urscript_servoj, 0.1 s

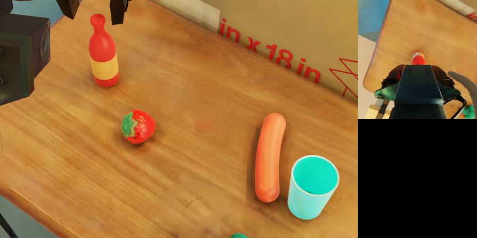R joints 28 27 -16 -2 78 1, 359 185 120, 1 0 -100, 44 -90 1, 44. Camera 25 -178 595, 46 34 -82, 59 -81 0
servoj([0.4901, 0.4727, -0.2819, -0.0283, 1.3672, 0.0214])
rq_move(31)

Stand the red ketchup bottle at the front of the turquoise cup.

servoj([0.4755, 0.4884, -0.2335, -0.0260, 1.3187, 0.0198])
rq_move(60)
